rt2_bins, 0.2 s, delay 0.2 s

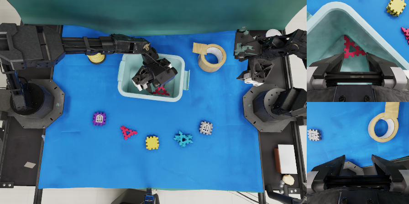R 104 -294 190, 5 21 -98, 98 -18 1, 60. L 62 -10 74, -44 -27 -86, -59 81 5, 52. Camera -158 20 819, 21 -2 -98, 1 -100 2

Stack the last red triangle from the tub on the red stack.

0 128 128 128 128 128 128 0 110 138 148 147 118 178 65
